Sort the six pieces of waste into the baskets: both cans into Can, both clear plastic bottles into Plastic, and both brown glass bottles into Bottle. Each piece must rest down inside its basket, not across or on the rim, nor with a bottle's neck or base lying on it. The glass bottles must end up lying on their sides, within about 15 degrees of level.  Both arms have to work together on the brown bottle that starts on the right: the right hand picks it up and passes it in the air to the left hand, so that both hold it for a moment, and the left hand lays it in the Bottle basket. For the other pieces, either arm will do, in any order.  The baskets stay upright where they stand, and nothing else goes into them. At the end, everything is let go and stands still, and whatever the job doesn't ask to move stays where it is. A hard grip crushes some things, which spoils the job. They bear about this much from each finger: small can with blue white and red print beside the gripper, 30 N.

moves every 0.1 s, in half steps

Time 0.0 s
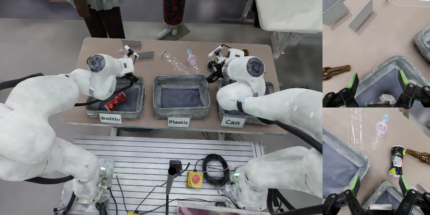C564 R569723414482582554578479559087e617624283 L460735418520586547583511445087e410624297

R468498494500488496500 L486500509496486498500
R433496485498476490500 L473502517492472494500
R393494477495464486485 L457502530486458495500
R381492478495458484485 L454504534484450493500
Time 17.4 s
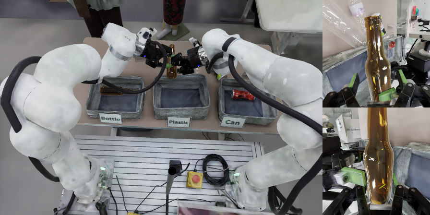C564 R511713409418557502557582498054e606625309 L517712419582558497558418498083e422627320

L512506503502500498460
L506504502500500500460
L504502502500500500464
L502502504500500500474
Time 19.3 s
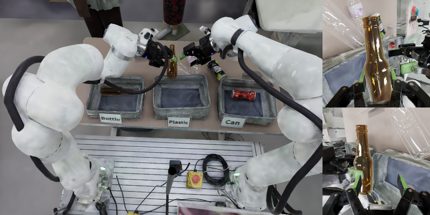C564 R531713423434575500575566506081e608627314 L518713419582557498557418498054e423627320

R545564604503486446500
R547566602503486446500
R541564600505486446500
R541570600505486446500
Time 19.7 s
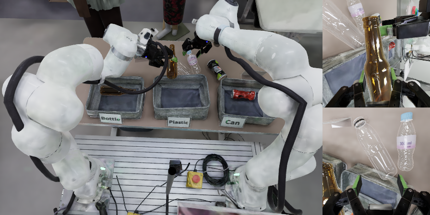C564 R540727443468595498593532518081e601636335 L518713419582557498557418498054e423627320

R541572600505486446500
R534568586504488454500
R530566573504492462500
R518554541501496480500
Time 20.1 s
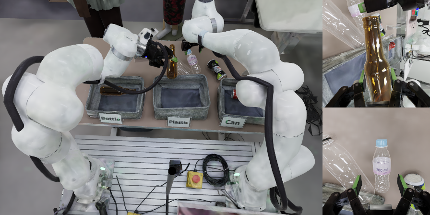C564 R546741459498600500597501526081e593650349 L518713419582557498557418498054e423627320

R509544520500500494500
R506522504
R506508504
hold
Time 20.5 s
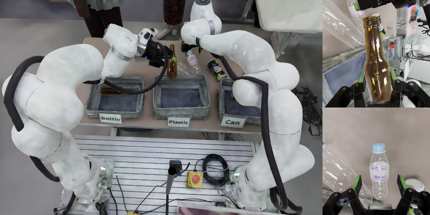C564 R547745461500600500597500526081e591653352 L518713419582557498557418498054e423627320

hold
R502504500
R502504500
R502504500
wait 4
R500524500 L472502495500502502490
R502546498 L443504491502506502490
R502556500 L419510478510526508490
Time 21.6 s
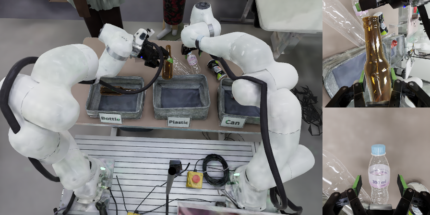C564 R547751460500600500597500526081e591655353 L510714418581559495559419493054e420626319

R500544500 L416516466517542515490
R500524500 L420520464517548519490
R500518500 L422516464519548519490
R498512500500500500460 L420518462519546519490
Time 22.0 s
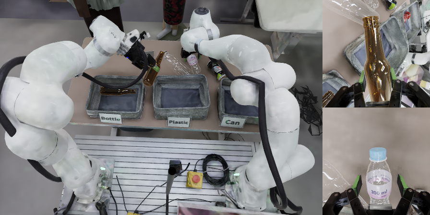C564 R547757460500600500597500526079e591656354 L493718410567571478561431461054e416626318

R498508500500500500460 L420518462519546519490
R500504500500500500460 L420520460519548517490
R500500500500500500462 L418522460517546517490
R500500500500500500472 L420522460519546519490
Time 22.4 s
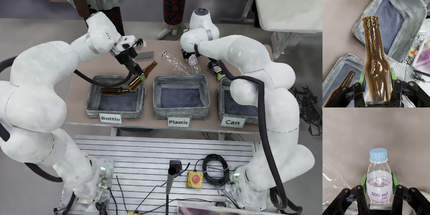C564 R547758460500600500597500526055e591656354 L475722401547583468550446432054e411625315

R500500500500500500474 L420520458519548519490
R500470498500500500474 L422520458519546519490
R500440498500500500474 L420520460519546517490
R500400492500494498490 L420520460521546517490
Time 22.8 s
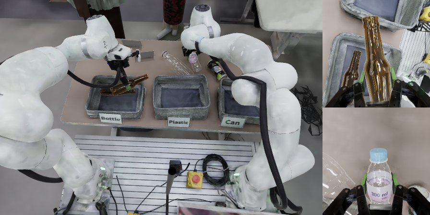C564 R547749460499600500596500527054e591654352 L458726392523592468528462412054e404624308

R497388486500490498490 L420522462521546519490
R486406461506470494490 L426522463519542517490
R479430439510452492490 L434520467517538515490
R472452417512448489490 L451514478513530511490
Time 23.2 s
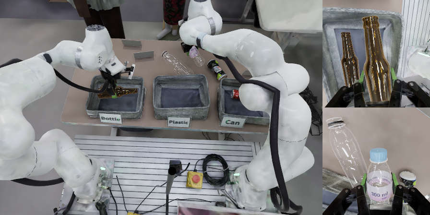C564 R543731451503600505586495551054e593643341 L444730385504597476503476403054e396625298

R476456417512448491490 L463510484510522508490
R476464415512448491490 L484504495504510504490
R474470413514448491490 L494500498
R472482409514448491490
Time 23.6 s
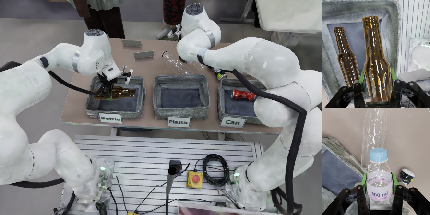C564 R536723433505599516558484580054e597632325 L440731383500598479497479402054e393626295

R472488407512448491490
R472496409512448491490
R470500409514448491490
R474506415512454493490
